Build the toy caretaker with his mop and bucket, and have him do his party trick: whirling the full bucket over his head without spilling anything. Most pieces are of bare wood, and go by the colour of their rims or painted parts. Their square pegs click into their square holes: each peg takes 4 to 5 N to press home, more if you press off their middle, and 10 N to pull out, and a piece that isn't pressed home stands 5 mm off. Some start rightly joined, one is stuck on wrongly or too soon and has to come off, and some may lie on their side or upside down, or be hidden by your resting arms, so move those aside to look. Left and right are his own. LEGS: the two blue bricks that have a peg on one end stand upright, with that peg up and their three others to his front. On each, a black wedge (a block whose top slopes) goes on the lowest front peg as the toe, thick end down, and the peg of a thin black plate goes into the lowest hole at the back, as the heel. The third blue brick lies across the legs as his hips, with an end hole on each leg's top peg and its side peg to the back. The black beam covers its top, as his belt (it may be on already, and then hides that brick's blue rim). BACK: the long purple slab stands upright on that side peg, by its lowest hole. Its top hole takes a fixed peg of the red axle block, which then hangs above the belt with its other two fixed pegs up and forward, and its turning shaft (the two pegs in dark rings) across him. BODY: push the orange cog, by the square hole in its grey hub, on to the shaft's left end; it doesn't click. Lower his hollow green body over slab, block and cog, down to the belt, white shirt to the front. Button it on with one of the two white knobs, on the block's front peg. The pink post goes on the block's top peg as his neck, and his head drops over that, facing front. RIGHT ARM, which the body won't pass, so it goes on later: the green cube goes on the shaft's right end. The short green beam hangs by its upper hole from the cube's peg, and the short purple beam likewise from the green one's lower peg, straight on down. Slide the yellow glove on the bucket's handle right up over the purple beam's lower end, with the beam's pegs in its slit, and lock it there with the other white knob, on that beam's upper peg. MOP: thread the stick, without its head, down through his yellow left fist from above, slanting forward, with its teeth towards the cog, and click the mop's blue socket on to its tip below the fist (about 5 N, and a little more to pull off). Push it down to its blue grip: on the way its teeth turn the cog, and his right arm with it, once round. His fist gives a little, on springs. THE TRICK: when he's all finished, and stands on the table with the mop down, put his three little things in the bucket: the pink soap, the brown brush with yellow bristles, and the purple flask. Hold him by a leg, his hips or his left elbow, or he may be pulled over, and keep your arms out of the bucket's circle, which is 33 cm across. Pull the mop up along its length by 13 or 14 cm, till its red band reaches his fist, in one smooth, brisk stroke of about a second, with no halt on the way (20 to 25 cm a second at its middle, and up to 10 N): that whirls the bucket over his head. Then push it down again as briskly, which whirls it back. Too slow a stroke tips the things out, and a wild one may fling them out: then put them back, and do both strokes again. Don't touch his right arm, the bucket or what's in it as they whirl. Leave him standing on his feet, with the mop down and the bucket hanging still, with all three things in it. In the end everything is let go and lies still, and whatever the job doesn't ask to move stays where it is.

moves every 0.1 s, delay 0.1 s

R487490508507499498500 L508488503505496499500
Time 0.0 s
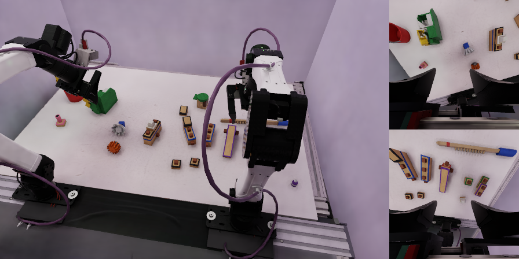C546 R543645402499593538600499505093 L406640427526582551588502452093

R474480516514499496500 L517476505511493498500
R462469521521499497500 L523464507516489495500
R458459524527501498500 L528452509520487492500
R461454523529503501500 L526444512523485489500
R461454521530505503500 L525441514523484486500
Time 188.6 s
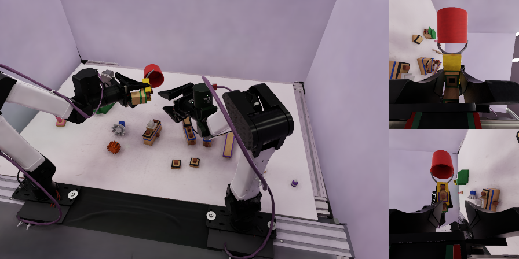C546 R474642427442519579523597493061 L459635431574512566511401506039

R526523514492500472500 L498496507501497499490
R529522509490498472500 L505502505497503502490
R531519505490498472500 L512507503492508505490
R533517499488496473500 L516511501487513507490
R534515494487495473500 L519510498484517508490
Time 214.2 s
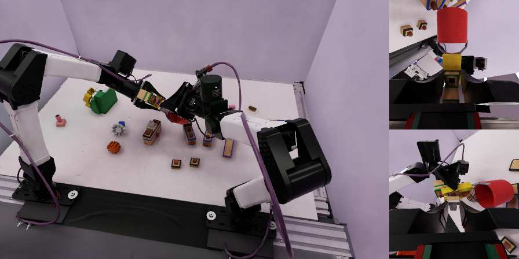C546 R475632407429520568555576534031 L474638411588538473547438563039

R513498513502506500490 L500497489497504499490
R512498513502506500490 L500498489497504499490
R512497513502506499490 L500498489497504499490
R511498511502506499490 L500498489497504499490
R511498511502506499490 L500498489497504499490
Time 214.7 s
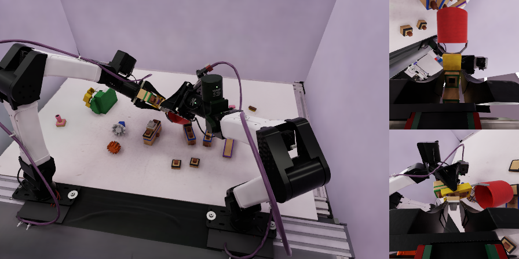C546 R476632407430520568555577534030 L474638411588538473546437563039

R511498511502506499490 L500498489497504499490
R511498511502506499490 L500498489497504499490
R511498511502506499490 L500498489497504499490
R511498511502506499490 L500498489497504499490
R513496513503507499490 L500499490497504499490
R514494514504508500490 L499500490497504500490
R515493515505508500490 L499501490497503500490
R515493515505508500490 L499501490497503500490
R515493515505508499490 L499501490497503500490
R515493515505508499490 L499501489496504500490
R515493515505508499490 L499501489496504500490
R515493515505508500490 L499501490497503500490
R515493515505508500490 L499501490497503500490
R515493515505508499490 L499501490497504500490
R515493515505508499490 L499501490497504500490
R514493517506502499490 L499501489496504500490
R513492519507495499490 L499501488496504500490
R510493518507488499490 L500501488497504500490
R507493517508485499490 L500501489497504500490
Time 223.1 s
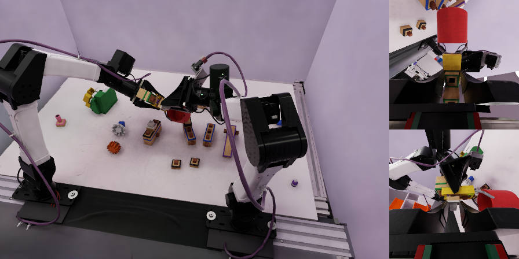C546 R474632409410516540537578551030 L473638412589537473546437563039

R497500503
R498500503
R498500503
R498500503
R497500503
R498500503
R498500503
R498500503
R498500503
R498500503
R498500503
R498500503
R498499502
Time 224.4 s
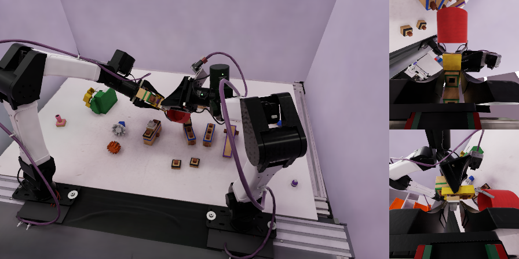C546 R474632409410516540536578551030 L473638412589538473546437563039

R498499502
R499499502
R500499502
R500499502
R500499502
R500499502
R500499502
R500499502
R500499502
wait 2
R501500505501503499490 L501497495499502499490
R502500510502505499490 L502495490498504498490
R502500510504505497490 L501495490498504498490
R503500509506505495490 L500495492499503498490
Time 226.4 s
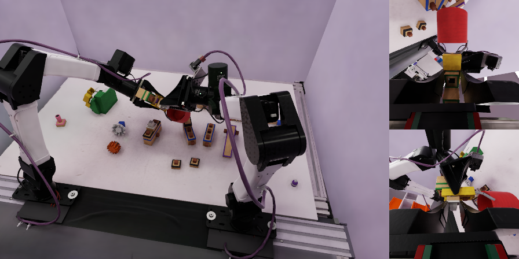C546 R473632410410517540538576552030 L473638412589537473546436562039

R503490518510509498490 L507492474497510496490
R503488520510509498490 L508492472497510496490
R503486521511510499490 L509492470496511496490
R502485522512510499490 L510492468496512496490
R503485522512510499490 L509492468496512496490
R503485522512510499490 L509491468496512496490
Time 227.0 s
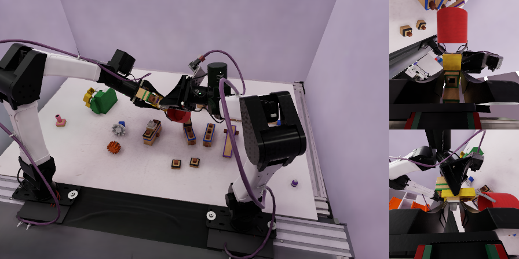C546 R473632410410517540538576552031 L473637411589537473546436562039

R503485522512510499490 L509491468496512496490
R503485522512510499490 L509491468496512496490
R503485522512510499490 L509491468496512496490
R503485522512510499490 L509491469496512496490
R503485522512510499490 L509492469496512496490
R503485522512510499490 L509492468496512496490
R501481520513509500490 L509496471496510497490
R499477518514507501490 L509499472496509499490
R498475516514506502490 L510502473496509500490
R497473515515506502490 L510503474496508500490
R497472517516507502490 L510502472496509500490
R497470519517507502490 L511502469496510500490
R497470519517507502490 L511502469496510500490
R497468520518508502490 L512502466495511499490
R496466522519508503490 L513501464495512499490
R496466522519508503490 L513501464495512499490
R496466522519508503490 L513501464495512499490
R496466522519508503490 L513501464495512499490
R496466522519508503490 L513501464495512499490
R496466522519508503490 L513501464495512499490
R496466522519508503490 L513501464495512499490
R496466522519508503490 L513501464495512499490
R496466522519508503490 L513501464495512499490
R496466522519508503490 L513501464495512499490
R497474516514506502490 L510501473496509499490
R498481512510504501490 L507500480497507499490
R499483511510504501490 L507500482498506499490
R499488508507503501490 L505500487498505500490
R500492505505502501490 L503500491499503500490
R500495503503501500490 L502500494499502500490
R500498502502501500490 L501500496
R501499501501500500490 L501500498500501500490
R501501499500500500490 L500500501500500500490
R502502498499499500490 L498500503500499500490
R502503496498498500490 L497501506500498500490
R502504495498498500490 L497501506
R501504495 L498501504
R501504495 L498501504
R501504495 L498501504
R501504495 L498501504
R501504495 L498501504
R501504496 L498501504
R501504496 L498501504
R501504496 L499501504
R501504496 L499501504
R501504496 L499501503
R501504496 L499501503
R501504496 L499501503
R501504496 L499501503
R501504496 L499501504
R500504497 L499501503
R500504497 L499501503
R501502498 L499500502
R501500500500500500490 L499500500500500500490
R501500500500500500520
R501500500500500500520
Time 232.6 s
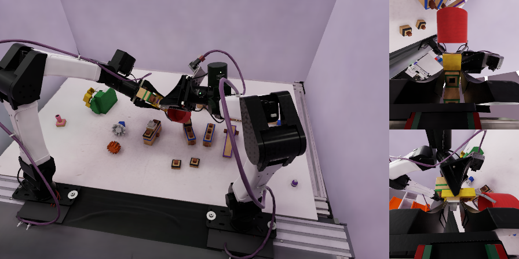C546 R473632410410517539537576552031 L473637411589537472546436562039

R501500500500500500517
R500497503503501500500 L502501496
R499495504504501500500 L504501493
R499495505504501500500 L504501493
R499494505505501500500 L503501494
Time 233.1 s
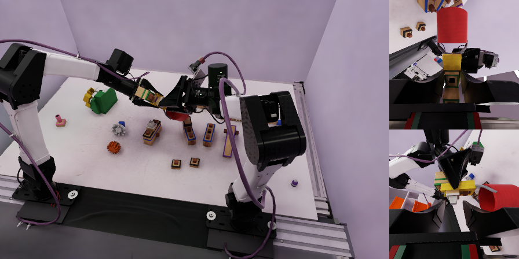C546 R474633408409520537537579549049 L472637413589537475544436563039

R499494505505502501500 L503501494
R499493506505502501500 L503501494
R499493506505502501500 L504501493
R499493506505502501500 L504501493
R499493506505502501500 L505496502506498501490
R499493506505502501500 L507492510513493502490
R499493506505502501500 L508488519518488502490
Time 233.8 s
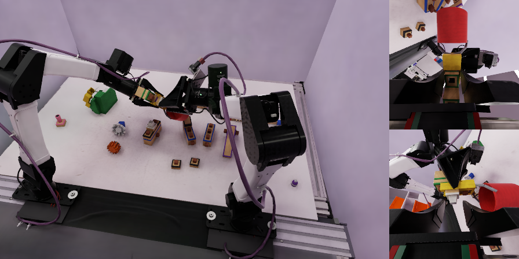C546 R474633408409519537537578550049 L472637414590537476544435562039

R499494505505502501500 L509485525522485502490
R510494500503502500500 L508485531524482501490
R521494495 L507491535524481501490
R529494495499505500500 L505499539523479500490
R531491494497507500500 L502506542522478500490
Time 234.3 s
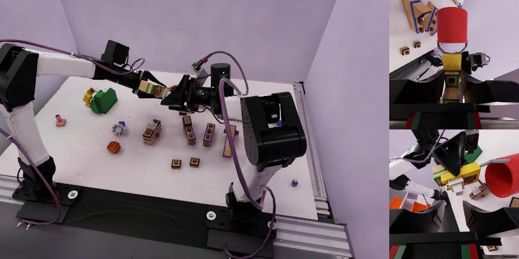C546 R479632410411518541539577550049 L475633425592540501534420550039

R513494504493511501500 L497510543521476499490
R497499515489515502500 L494508546521475497490
R485503525486519504512 L492504547522474496490
R481503532485523506512 L490500546522474494490
R482498537488526508509 L488494544521474493490
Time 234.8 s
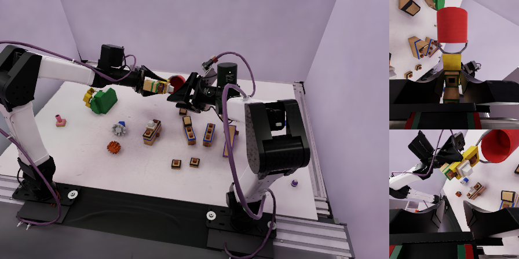C546 R479633413417522552544583535061 L473636439589534530522410537039

R485490541491528509500 L486491543521474492490
R486482542493529512500 L483486541519474491490
R487478542495529513500 L481481539519473491490
R487473541497529516500 L477477534518473489490
R489469538499527516500 L476475530517475489490
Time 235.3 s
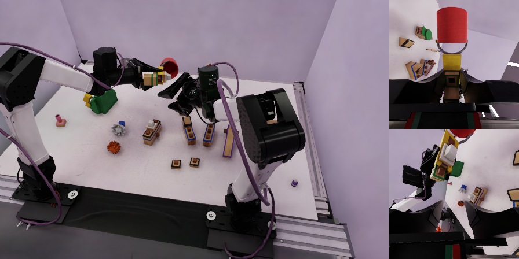C546 R473637423432527569544589509061 L468631451581517556507402520039

R493469531501522514500 L479478523513479490490
R493468529502522515500 L485483516509484493490
R493467527502522516500 L490490510505489495490
R492470523503519515500 L492497506503492497490
R493470521503518515500 L493500504501493498490
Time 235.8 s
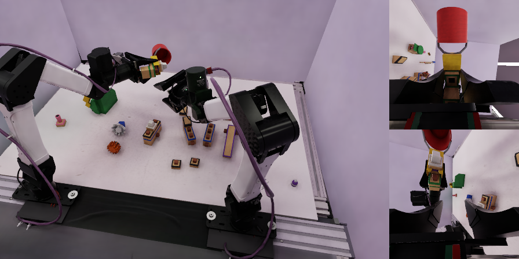C546 R469635429446523581534594495061 L465626456574505567498401510039

R496469520504517515500 L494502503501494498490
R496468519504517515500 L494503503500494499490
R496469517505514513500 L494503503500494499490
R496469515505514514500 L494504503500494499490
R496469515505514515500 L494504503500494499490
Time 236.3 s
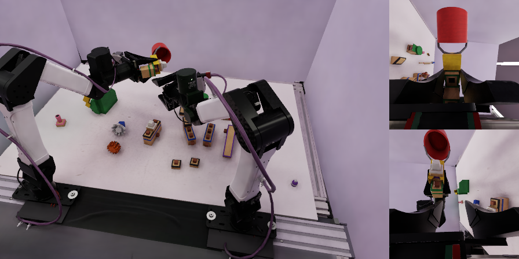C546 R468633433457520588523597490061 L465625457574504567497400509039

R495469514504515516500 L494504503500494499490
R495470512504513514500 L494504503500494499490
R498472510505510511500 L494504503500494499490
R500474509505507508500 L495503503500494499490
R500477508505505506500 L497500502501496499490
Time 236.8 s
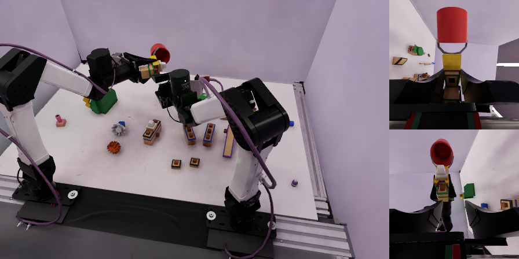C546 R466630435464516592513598488061 L464626457572505569497401510039

R499479506505504505500 L499497501
R498479506505503505500 L500497499
R498479506505503505500 L501498499
R497480505504503505500 L501499498
R497480505504503504500 L501499498
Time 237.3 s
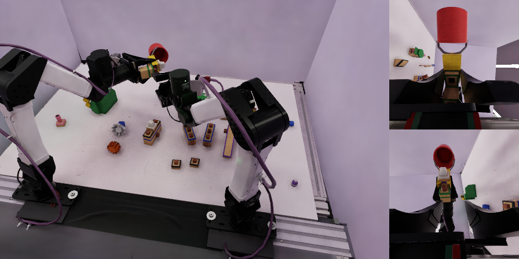C546 R467630435466515593511599488061 L463626458570504571496400509039

R498481505504503504500 L501499498
R497481505504503504500 L501499498
R497481505504502504500 L501499498
R497481504504502504500 L501499498
R497481504504502504500 L502498499
R497480504504502504500 L502498499
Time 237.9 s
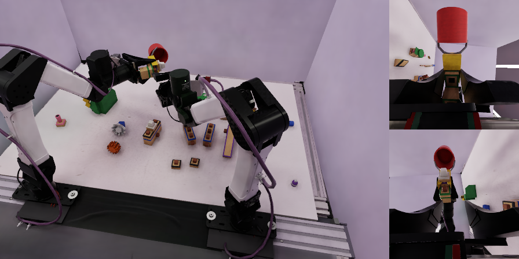C546 R467630436466515593511599488061 L463626458570504571496400509039

R497480504504502504500 L501498499
R497481504504502504500 L501498499
R497481504504502504500 L501498499
R497481504504502504500 L501498499
R497480504504502504500 L501499499
R497481504504502504500 L501498499
R497482504504502503500 L502498499
R497485503503502503500 L501498499
R497485503503502503500 L501499499
R497486503503501503500 L501499499
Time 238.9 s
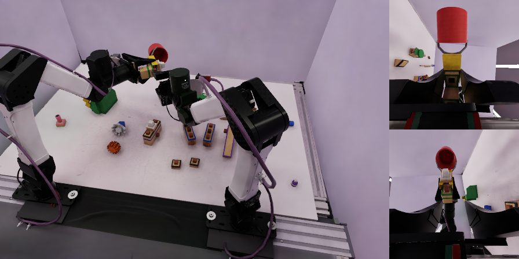C546 R467628436467514593510599489061 L463626458570504571496400509039

R497486503503501502500 L501498499
R497486502503501502500 L502498499
R497487502503501502500 L502498499
R497487502503501502500 L502499499
R497487502503501502500
R497487502503501502500
R497487502503501502500
R498488502503501502500 L501498499
R499491502
R500496501
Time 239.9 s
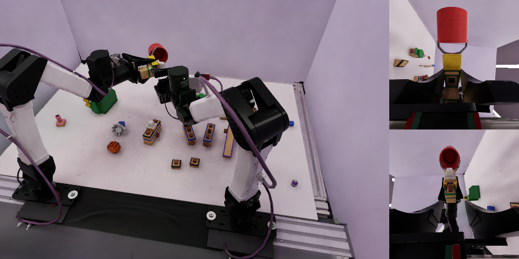C546 R466626437467511594508599491061 L463626458570504571496400509039

hold
hold
hold
R497498508501501500500
R495497515
R493496518502502500500
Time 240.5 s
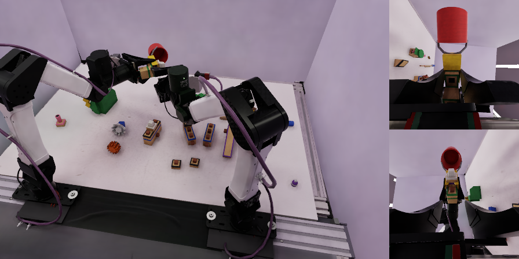C546 R465625438468510594508599492061 L463626458570504571496400509039

R495498517
R498500514
R499500512
R500500511
R500500511
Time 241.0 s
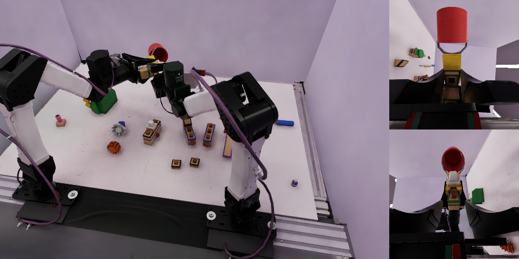C546 R463624443468509594507599493061 L463626458570504571496400509039

R500501511
R500501510
R502502508
R504501505
R505501504
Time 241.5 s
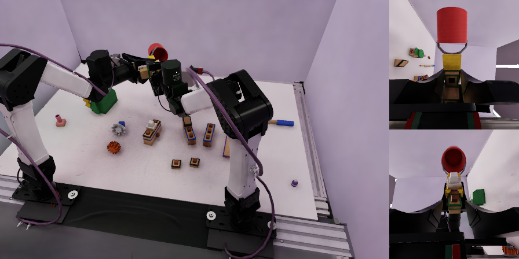C546 R461624446468509594507600493061 L463626458570504571496400509039

R505501503
R505501503
R505501503
R505501504
R505501503
R504501503
R503501503
R503501502
R503501502
R503501502
R503501502
R503501502
R503501502
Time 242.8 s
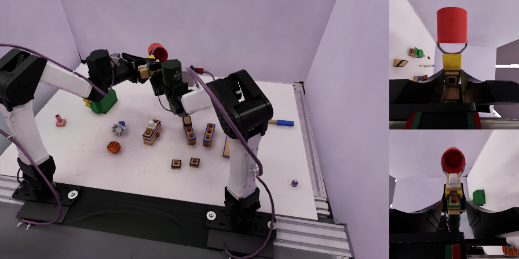C546 R462624446469509595507600493061 L463626458570503571496400508039

R502501502
hold
hold
hold
R499500499500499499460
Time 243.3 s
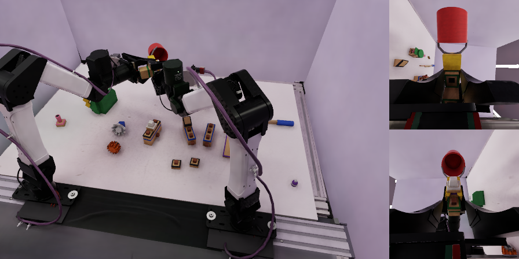C546 R463624447470509595507600493061 L463626458570504571496400509039

R499500499500499499460
R499500499500499499469
R499499499500499500483
R499499499500499500483
R499499499500499500483
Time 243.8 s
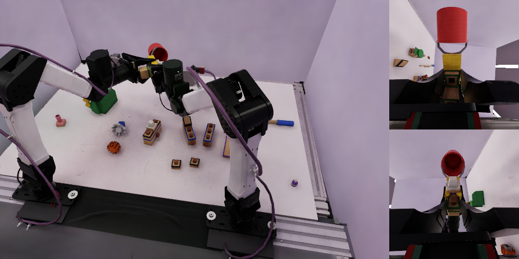C546 R463625447470509595508599493038 L463626458570503571496400509039

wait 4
L500500500500500500519
L500500500500500500519
L500500500500500500517
hold
hold
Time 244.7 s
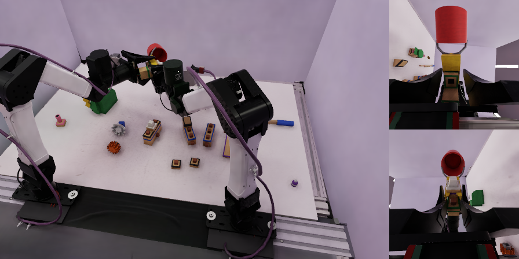C546 R462625446468509594508599493038 L463626458570503571496400509057

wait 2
L494500494
L488500488
L478501478
L470508468
L473510473
R513505508501503495490 L482510484
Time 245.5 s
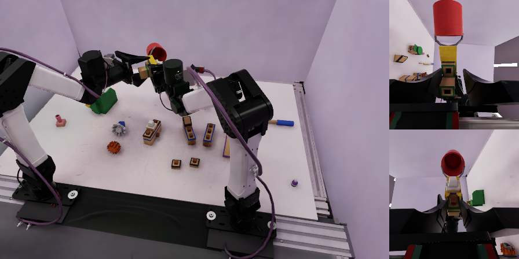C546 R462624446468509594508599493038 L457623452570502572495400507057

R525509517501505489490 L493512493
R533513522501507486490 L497515496497501501500
R540518526501508482490 L497514497
R540524525500508480490 L497514497
R536527523498506480490 L497514497
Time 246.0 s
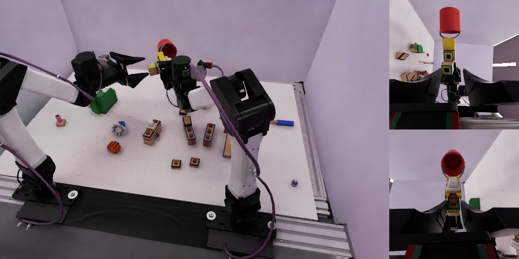C546 R474626453477509597520598495038 L455622449570501572495400507057

R536525521498506480490 L497514497
R536520520499505481490 L497514497
R537517519499505481490 L497514497
R538518519499504481490 L497513497
R539519518498504481490 L498509499
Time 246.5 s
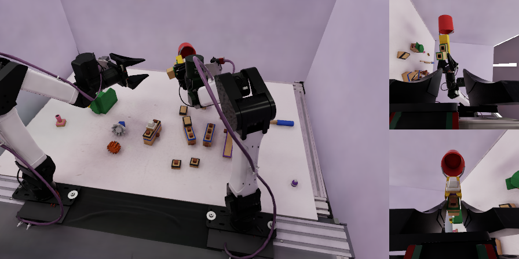C546 R488632460488514598538592491038 L455624449570503572495400508057

R539520516497504481490 L498505500
R540520515497503481490 L499502501
R540519513497503482490 L499503501
R541519513496503482490 L499503501
R528515509497502486490 L499503501
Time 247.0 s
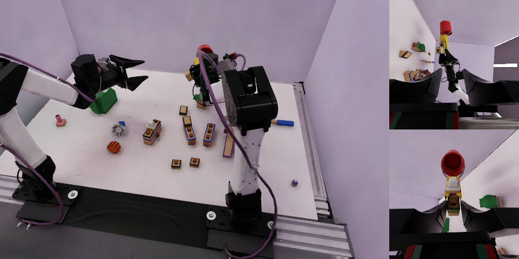C546 R507638466500519598557581485038 L454625448570503572495400509057

R527515508497501486490 L499503501
R529515507496501486490 L499503501
R538517508496502484490 L500503501
R532515507496502487490 L499503501
R533515506496502487490 L500503501
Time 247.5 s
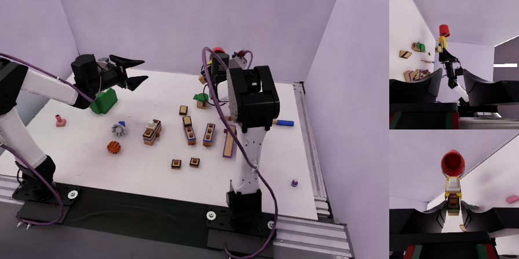C546 R521642469508522597569570479038 L454625448570503572495400509057

R532515505495501487490 L500503501
R539515505495502485490 L500503501
R533513505495502488490 L499503501
R534515503495502488490 L500503501
R533515502494501487490 L500503501
